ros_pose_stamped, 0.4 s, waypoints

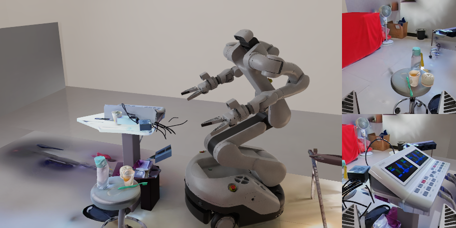R 279 -261 354, 93 -1 -38, -1 -100 0, 118. L 339 260 326, 94 0 -35, -1 -100 -2, 119. Base. Camera 976 1676 975, -27 -90 -34, -96 29 0
right_pose: {position: {x: 0.2792, y: -0.2609, z: 0.3541}, orientation: {x: 0.830, y: -0.003, z: 0.558, w: 0.005}}
right_gripper: {position: 0.1185}
left_pose: {position: {x: 0.3391, y: 0.2601, z: 0.3257}, orientation: {x: -0.821, y: 0.008, z: -0.570, w: 0.004}}
left_gripper: {position: 0.1188}
base: {forward: 0.0000, left: 0.0000, turn_left: 0.000}

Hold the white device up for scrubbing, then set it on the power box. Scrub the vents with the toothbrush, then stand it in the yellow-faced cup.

right_pose: {position: {x: 0.2791, y: -0.2609, z: 0.3541}, orientation: {x: 0.830, y: -0.003, z: 0.558, w: 0.005}}
base: {forward: 0.0150, left: 0.0138, turn_left: -0.028}
